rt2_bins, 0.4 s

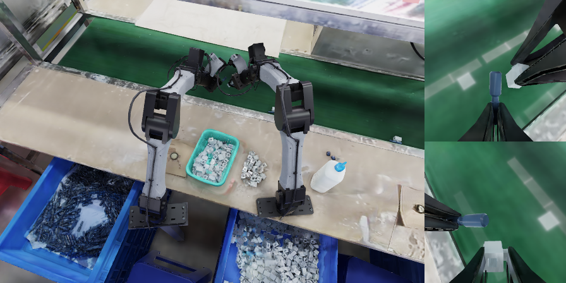R 533 -89 81, 41 51 -76, 64 -75 -16, 20. L 533 -30 88, 38 -64 -67, -82 -57 9, 7. Camera -177 46 889, 46 -3 -89, -7 -100 0

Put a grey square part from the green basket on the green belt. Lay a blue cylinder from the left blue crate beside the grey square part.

0 133 127 107 123 157 89 255 133 123 110 139 140 141 255
